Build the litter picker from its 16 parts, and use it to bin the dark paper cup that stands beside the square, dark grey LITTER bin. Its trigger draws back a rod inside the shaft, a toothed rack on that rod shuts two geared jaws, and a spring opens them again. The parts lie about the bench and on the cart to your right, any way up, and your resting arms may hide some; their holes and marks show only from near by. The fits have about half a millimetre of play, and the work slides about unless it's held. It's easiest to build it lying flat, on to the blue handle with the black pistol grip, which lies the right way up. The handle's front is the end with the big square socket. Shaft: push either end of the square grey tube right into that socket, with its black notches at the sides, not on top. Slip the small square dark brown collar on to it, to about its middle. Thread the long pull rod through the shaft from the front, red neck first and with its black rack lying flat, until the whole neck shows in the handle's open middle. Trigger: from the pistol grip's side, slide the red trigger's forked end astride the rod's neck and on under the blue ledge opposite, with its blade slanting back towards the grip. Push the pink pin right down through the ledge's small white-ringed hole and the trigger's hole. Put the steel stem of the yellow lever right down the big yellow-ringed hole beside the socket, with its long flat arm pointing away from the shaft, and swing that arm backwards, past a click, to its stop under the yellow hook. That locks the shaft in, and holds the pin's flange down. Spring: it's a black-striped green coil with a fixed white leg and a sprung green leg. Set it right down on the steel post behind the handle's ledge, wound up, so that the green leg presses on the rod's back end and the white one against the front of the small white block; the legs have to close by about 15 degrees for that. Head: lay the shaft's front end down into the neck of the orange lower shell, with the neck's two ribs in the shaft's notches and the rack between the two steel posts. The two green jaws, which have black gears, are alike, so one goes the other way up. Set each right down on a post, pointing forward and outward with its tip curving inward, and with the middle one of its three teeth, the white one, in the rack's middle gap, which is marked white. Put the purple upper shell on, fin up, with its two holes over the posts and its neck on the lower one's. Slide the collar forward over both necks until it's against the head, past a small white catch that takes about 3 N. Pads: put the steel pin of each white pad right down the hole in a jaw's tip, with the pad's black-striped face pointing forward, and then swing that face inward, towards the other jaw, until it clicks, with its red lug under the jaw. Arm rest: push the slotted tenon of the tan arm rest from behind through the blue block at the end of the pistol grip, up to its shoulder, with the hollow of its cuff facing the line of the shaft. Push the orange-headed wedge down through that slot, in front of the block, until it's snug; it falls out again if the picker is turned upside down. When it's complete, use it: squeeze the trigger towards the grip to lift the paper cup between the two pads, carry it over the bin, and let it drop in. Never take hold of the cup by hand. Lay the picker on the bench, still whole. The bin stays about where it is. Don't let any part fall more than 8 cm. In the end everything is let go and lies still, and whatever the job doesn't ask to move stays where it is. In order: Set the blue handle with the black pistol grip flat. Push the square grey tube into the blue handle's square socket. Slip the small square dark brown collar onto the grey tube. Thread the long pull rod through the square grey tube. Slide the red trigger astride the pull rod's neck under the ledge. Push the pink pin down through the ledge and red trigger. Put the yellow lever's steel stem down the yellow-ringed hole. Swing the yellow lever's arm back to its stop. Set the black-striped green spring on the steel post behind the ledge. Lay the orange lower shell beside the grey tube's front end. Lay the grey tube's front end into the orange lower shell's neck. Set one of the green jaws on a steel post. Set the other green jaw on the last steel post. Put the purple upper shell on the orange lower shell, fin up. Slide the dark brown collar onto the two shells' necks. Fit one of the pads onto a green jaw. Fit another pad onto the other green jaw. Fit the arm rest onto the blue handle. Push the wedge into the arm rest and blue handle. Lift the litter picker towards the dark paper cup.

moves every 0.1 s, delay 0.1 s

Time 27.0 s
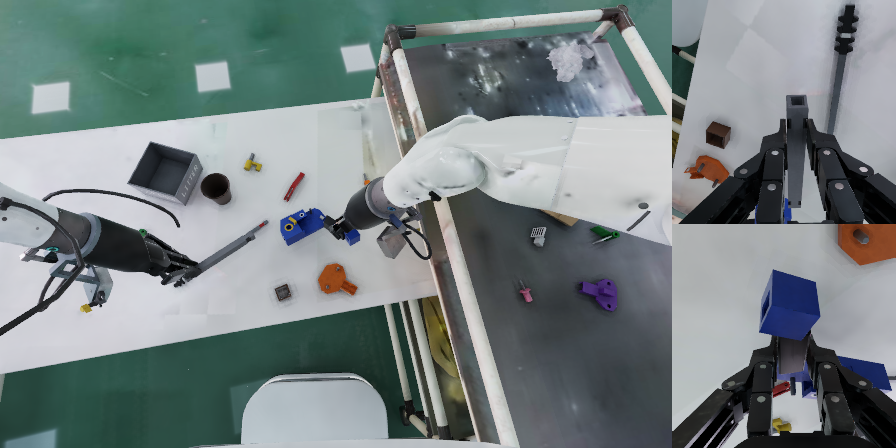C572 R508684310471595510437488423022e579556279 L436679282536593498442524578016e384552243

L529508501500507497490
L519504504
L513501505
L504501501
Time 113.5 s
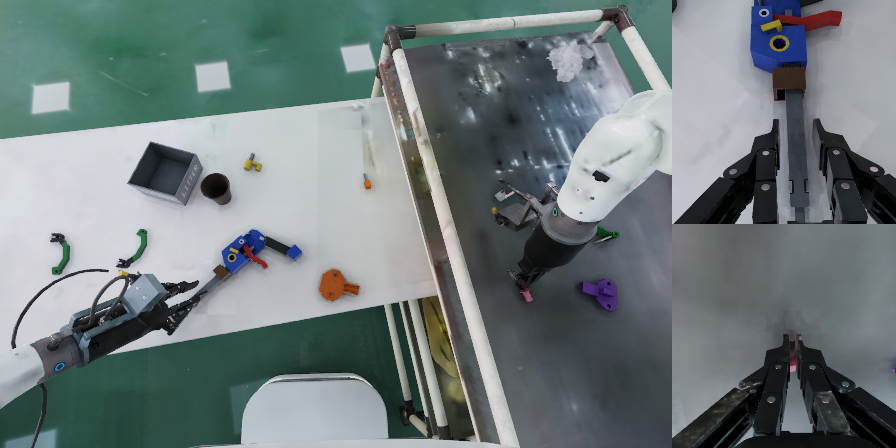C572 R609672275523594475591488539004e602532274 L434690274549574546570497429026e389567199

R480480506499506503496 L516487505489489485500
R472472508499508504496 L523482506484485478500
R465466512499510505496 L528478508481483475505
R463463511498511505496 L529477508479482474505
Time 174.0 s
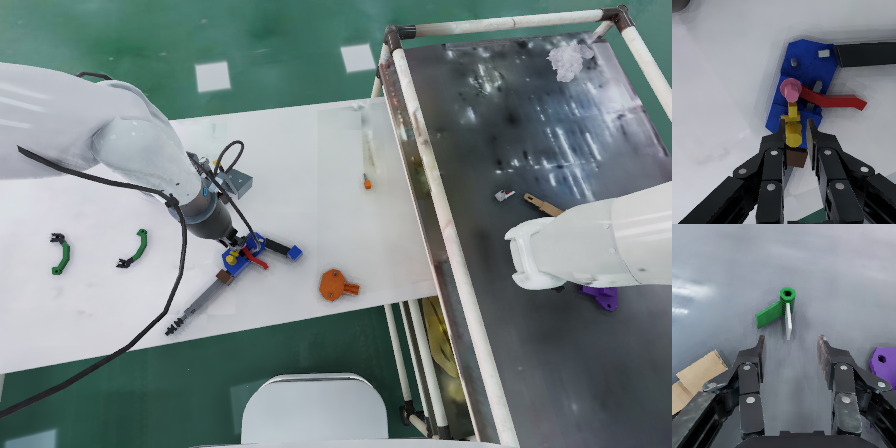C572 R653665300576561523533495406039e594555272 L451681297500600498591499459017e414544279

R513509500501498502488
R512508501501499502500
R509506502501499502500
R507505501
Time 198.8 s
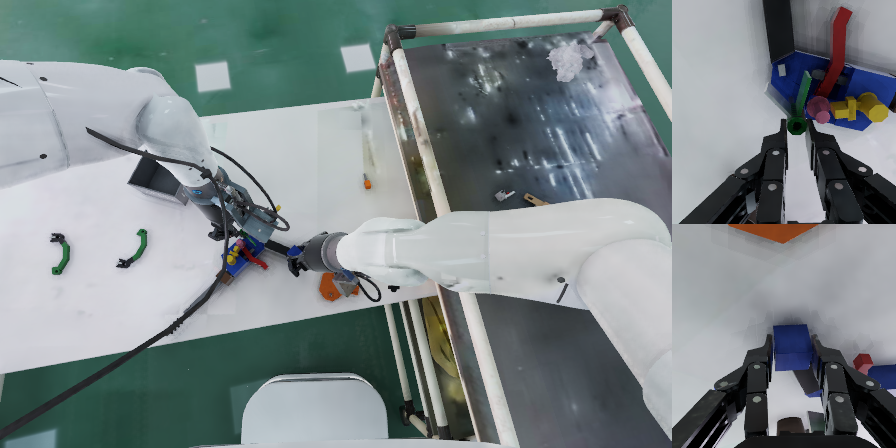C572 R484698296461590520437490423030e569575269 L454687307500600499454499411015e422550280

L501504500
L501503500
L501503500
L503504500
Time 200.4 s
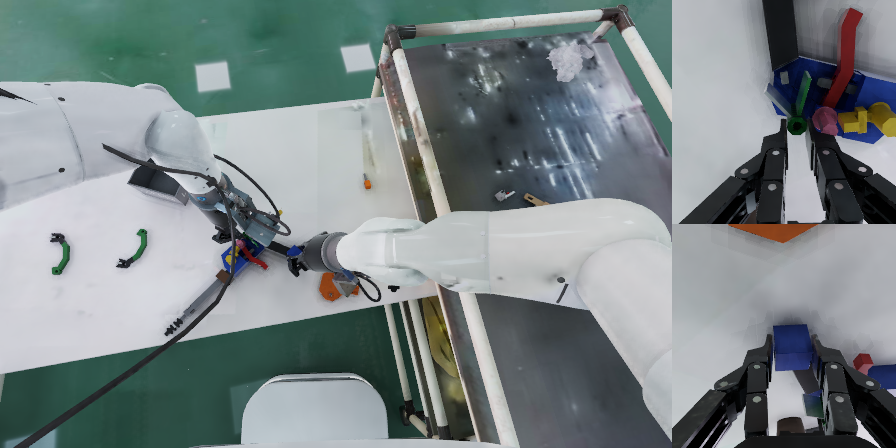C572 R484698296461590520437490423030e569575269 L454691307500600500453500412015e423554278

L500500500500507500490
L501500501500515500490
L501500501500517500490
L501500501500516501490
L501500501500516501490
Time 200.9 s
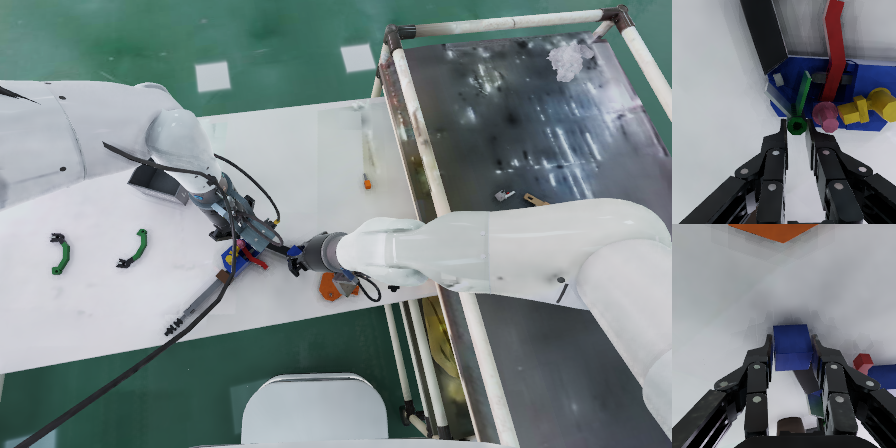C572 R484698296461590520437490423030e569575269 L454691307500600500437500423015e424554279

L501500500500517500490
L501500500499517500490
L501500500500516500490
L501500500500516500490
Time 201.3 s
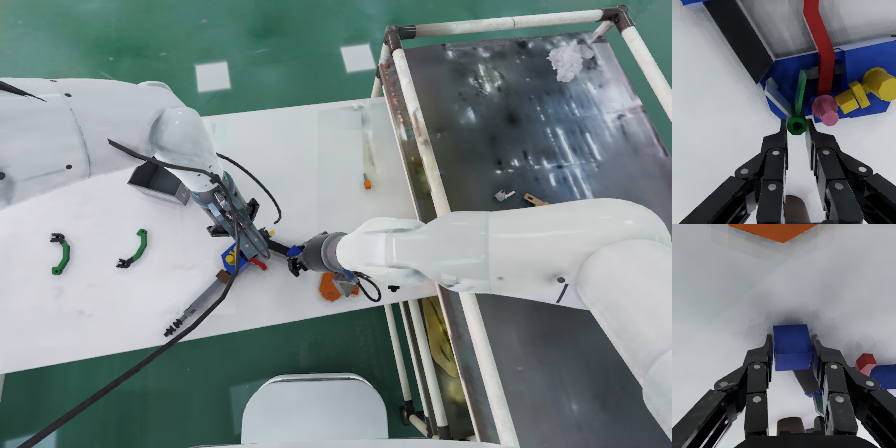C572 R484698296461590520437490423030e569575269 L455691308500600499420500440015e425554279

L501500500500517500490
L501500500500512500490
L501500500500509500490
L500500500500505500490e501505498
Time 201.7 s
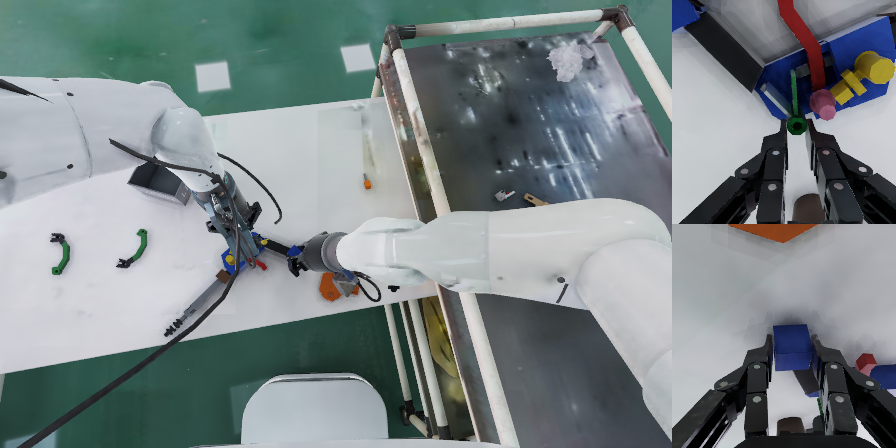C572 R484698296461590520437490423030e569575269 L455691308500600500409500458015e425554279

Le501505498
hold
hold
hold
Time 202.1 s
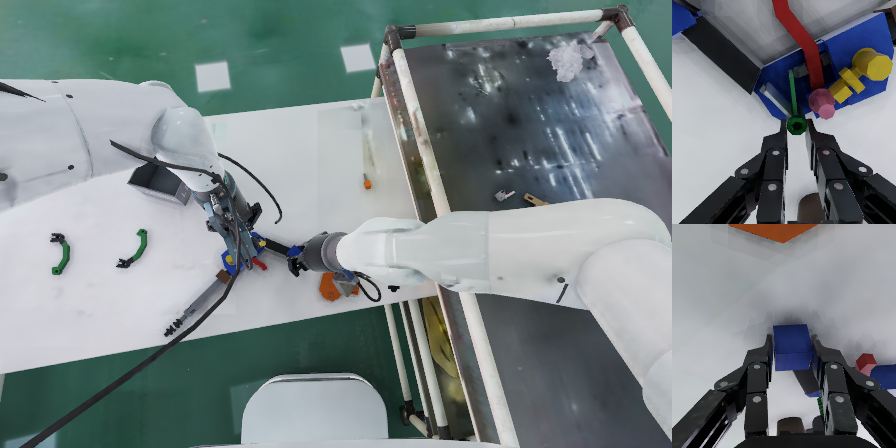C572 R484698296461590520437490423030e569575269 L455691308500600500408500460015e425554279

L500501500
L500502500
L500503500
L500503500
L500503500
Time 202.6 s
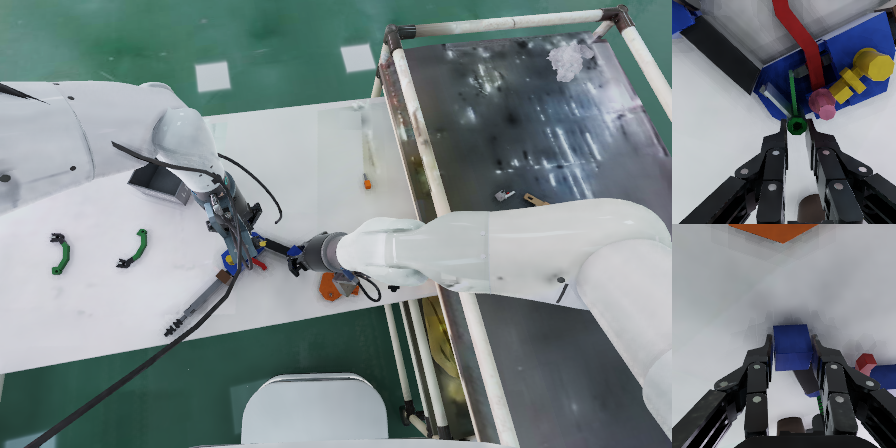C572 R484698296461590520437490423030e569575269 L455692308500600500408500460015e425555279

L500504499
L500504499
L500503500
L500500500
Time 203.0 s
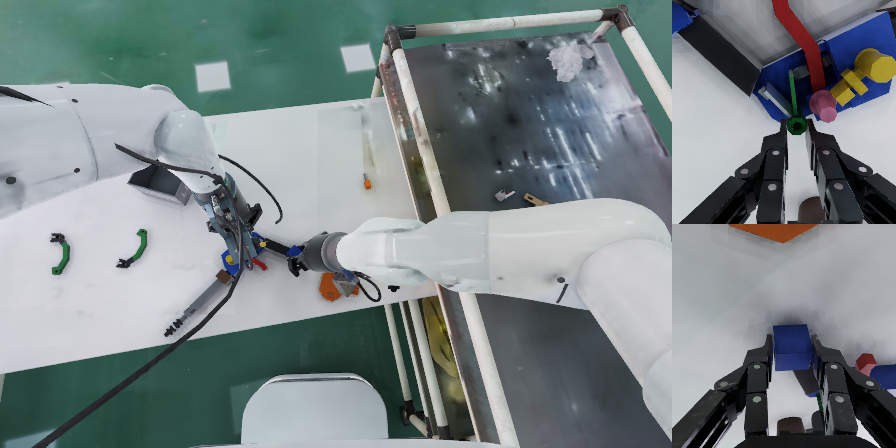C572 R484698296461590520437490423030e569575269 L455693308500600500408500460015e426556279

hold
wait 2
L500500500500500500514
L500500500500500500507
L500500500500500500505
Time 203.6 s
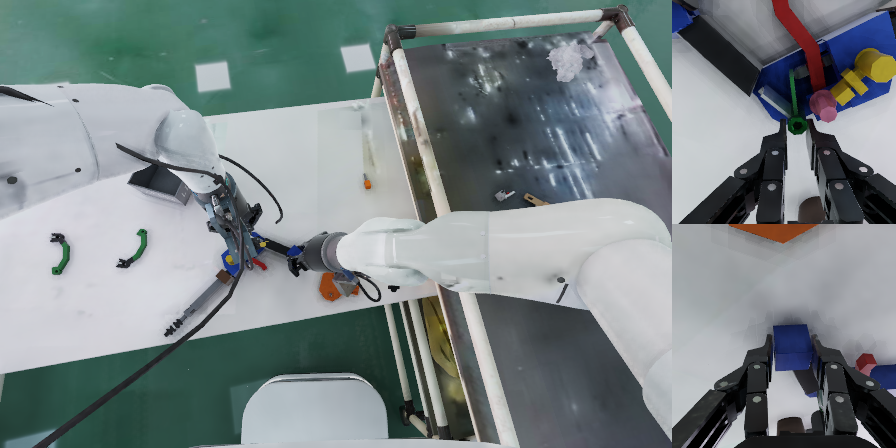C572 R484698296461590520437490423030e569575269 L455693308500600500408500460019e426556279

hold
hold
hold
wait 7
R500500500500500500514
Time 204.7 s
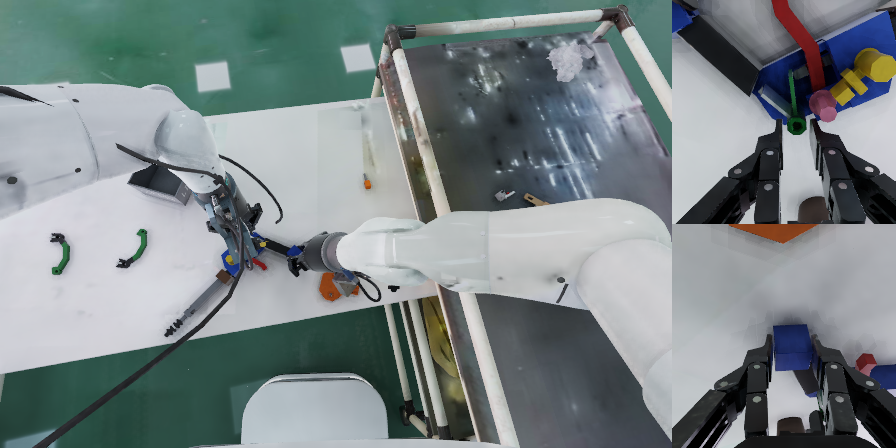C572 R484698296461590520437490423030e569575269 L455693308500600500408500460021e426556279

R500500500500500500512
R500500500500500500509
hold
hold
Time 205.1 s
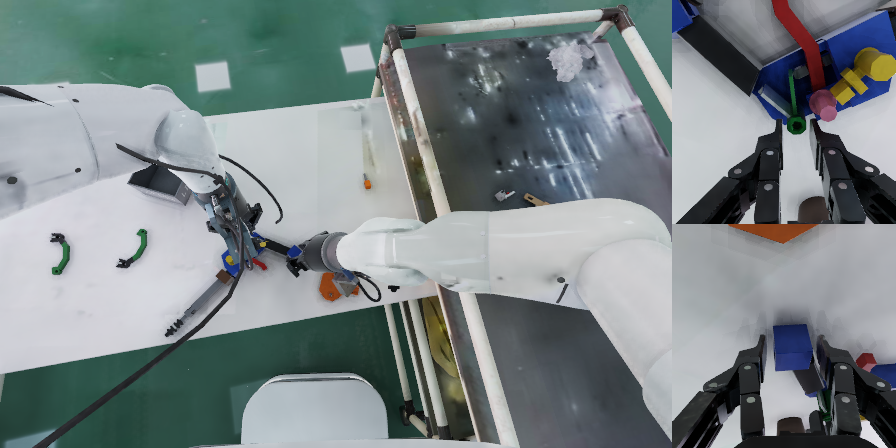C572 R484698296461590520437490423041e570574269 L455693308500600500408500460021e426555279

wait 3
R501499500
R503493499498499500500 L500495500
R506487497496498501500 L500491500
R513476502494499500500 L501482499500500499500
R520470503491500499500 L503476496499499499500
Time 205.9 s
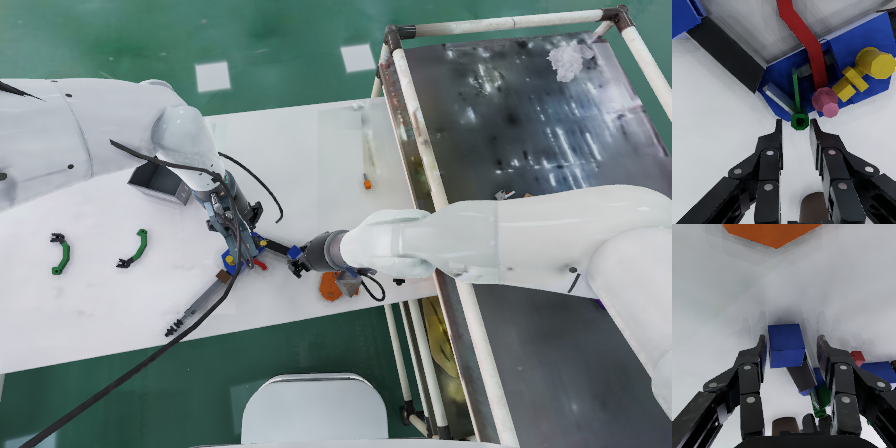C572 R486695294461591514439486422041e571570272 L456690308501600500408501460021e424554279

R531467512490504496500e514462522 L514478491498495496500
R539466520490509493500e512464518 L528483485496492493500
R545467521491513491500 L539493477495490490528
R548468523493514490500 L546499475494487488528e494514490
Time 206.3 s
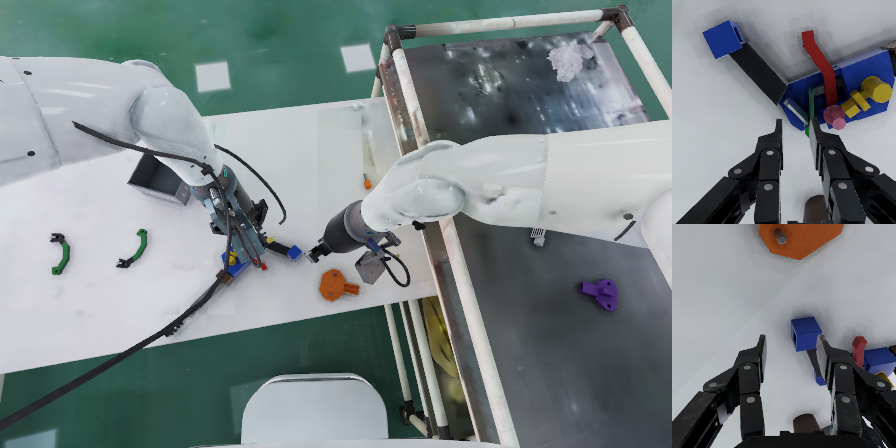C572 R499683297468595503433480429041e576556280 L464683304508600497412506452025e421551279

R548468523495515490500 L549504471493486488521
R548468524496515491500 L549505472493485488506
R548468523498514493500 L551505472492485488500
R549468523499516493500 L550504472492485489500
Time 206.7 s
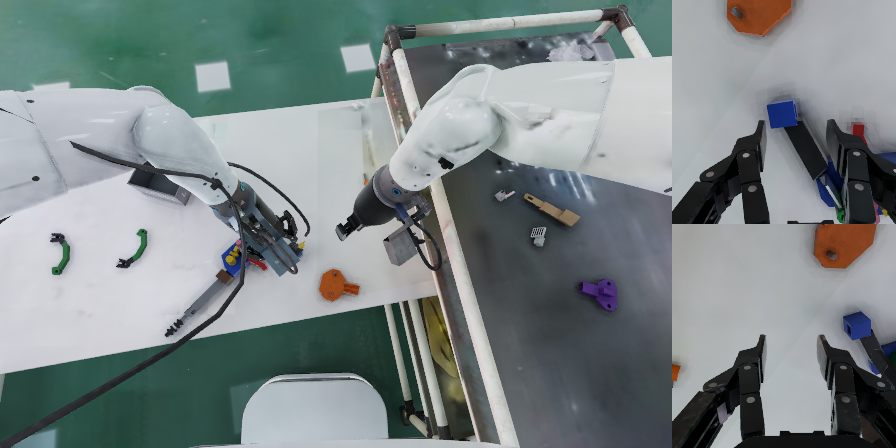C572 R517671304481598501417485446041e579544284 L483684293526596491426514435049e419557275

R547470521499515494500 L550504474492484490500
R543471521500513496500e520483495 L552504472492484489500
R532478516500510498500e517490494 L548509475492485490500
R523486510500507498500 L543512476492486492500
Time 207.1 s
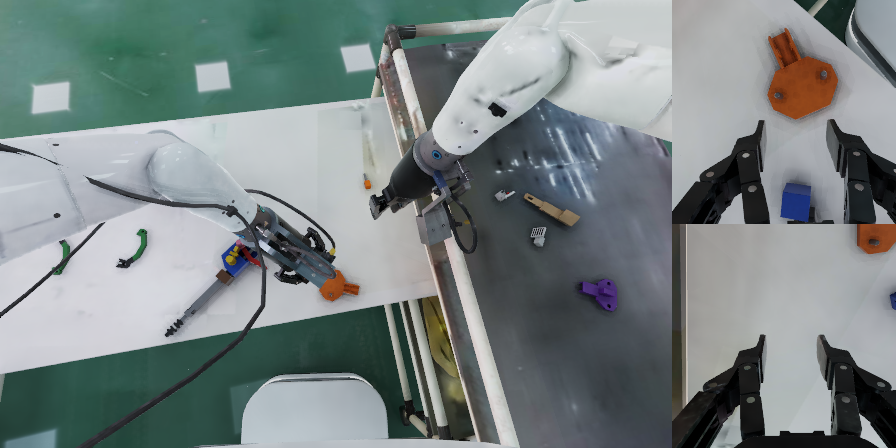C572 R534660312489599502408490462041e585536284 L503686283542590488445515418049e420565270

R510493504500503499500 L531512484494490495500
R502496503 L521510490497495496500
R500499502 L510506498499497498500
R499499502 L504502498
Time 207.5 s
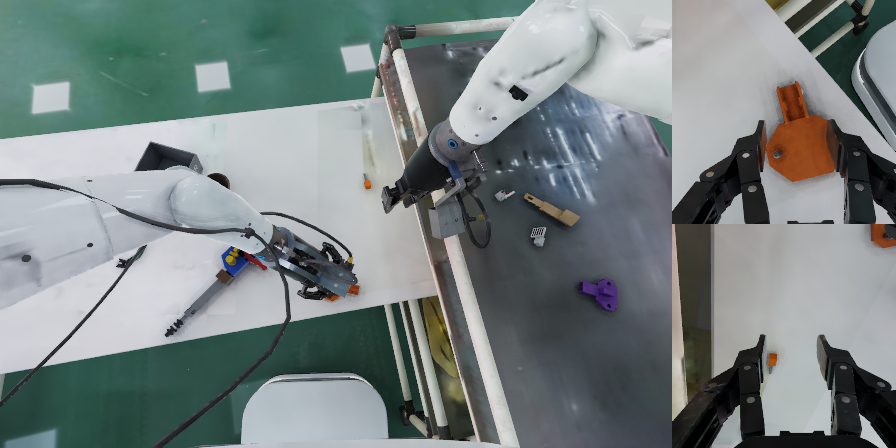C572 R539658313490600502406492466041e588534283 L513690277549586488456512411049e423571265

L502500500
L502500500
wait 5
L495499501498498503500
L491499502497495506500
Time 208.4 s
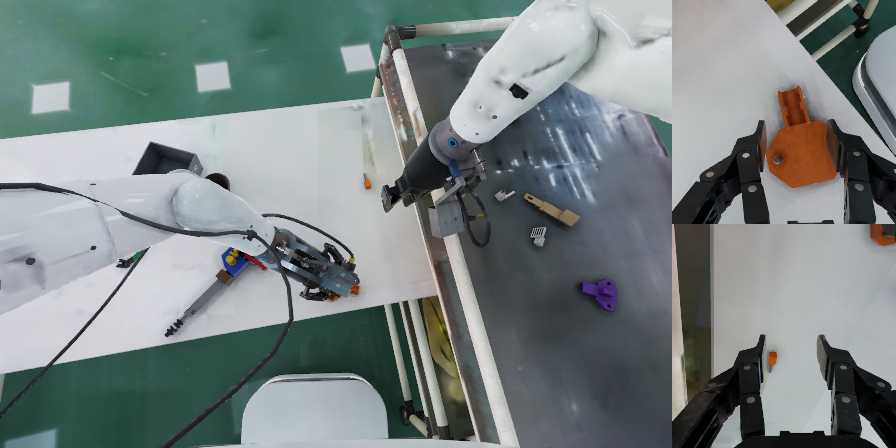C572 R539658314490599503406492467041e588534283 L514691277550586488458511410049e423572265

L484497504497490511540
L478497502496486514540
L481497504499490512537
L486498503501493509519
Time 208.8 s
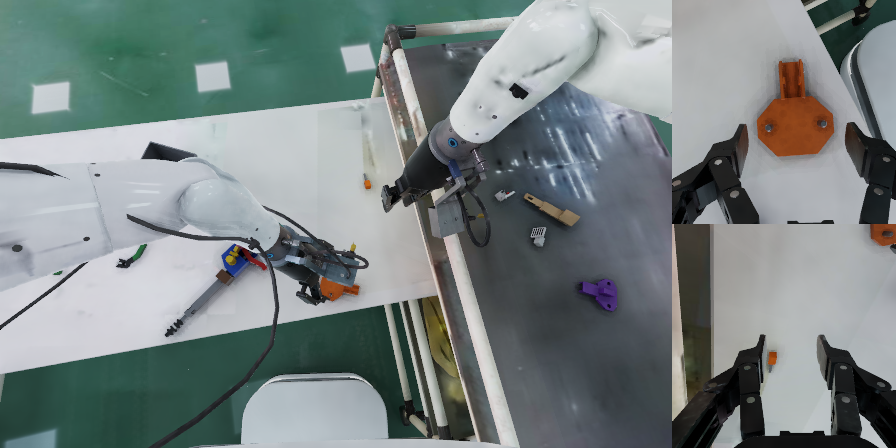C572 R539658314490599503406492466041e588534283 L507690279538592490474500403083e424568269

L493499500501497505508
L497500499
hold
hold
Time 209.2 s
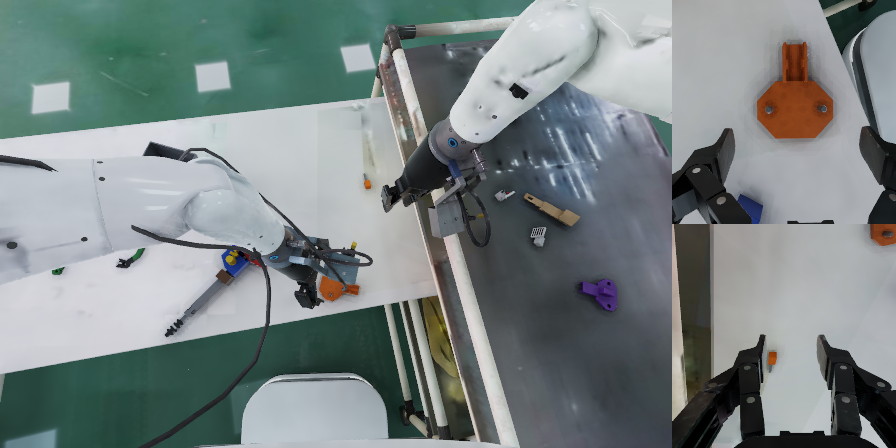C572 R539658314490599503406492466041e588534283 L505689279533594493479500402096e426567271

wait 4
L502505500
L503510499
L505516497
L506517497
L505512498
